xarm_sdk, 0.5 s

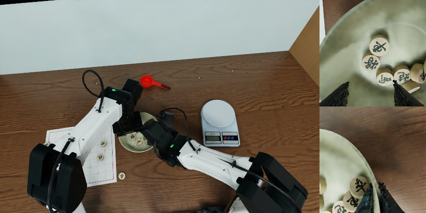R 322 -28 101, 66 9 -74, -14 -96 -24, 8. L 325 84 117, 2 1 -100, 15 -99 0, 37. Camera 23 -15 813, 50 -3 -87, -10 -99 -2
right.set_servo_cartesian([321.6, -28.1, 100.6, -162.3, -38.8, -19.7])
right.set_gripper_position(70)
left.set_servo_cartesian([324.5, 84.4, 117.1, -179.8, -1.4, 8.4])
left.set_gripper_position(345)

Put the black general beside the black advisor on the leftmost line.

right.set_servo_cartesian([321.6, -27.9, 100.4, -162.2, -38.7, -19.8])
right.set_gripper_position(0)
left.set_servo_cartesian([321.5, 85.2, 93.3, -179.5, -1.1, 8.3])
left.set_gripper_position(348)
